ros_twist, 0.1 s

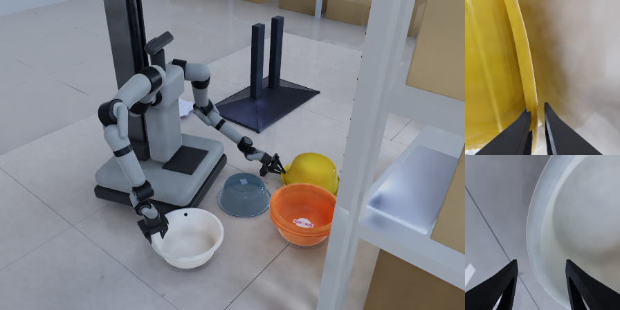R 163 -460 149, 1 4 -100, 64 77 4, 44. L 489 271 33, 86 -4 -51, -51 2 -86, 10. Camera 830 -1457 1333, -28 78 -56, 94 34 0

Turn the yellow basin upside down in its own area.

right_twist: {linear: {x: 0.006, y: 0.001, z: 0.001}, angular: {x: 0.00, y: 0.00, z: 0.00}}
right_gripper: {position: 0.045}
left_twist: {linear: {x: 0.007, y: -0.005, z: 0.000}, angular: {x: 0.00, y: 0.00, z: 0.00}}
left_gripper: {position: 0.000}
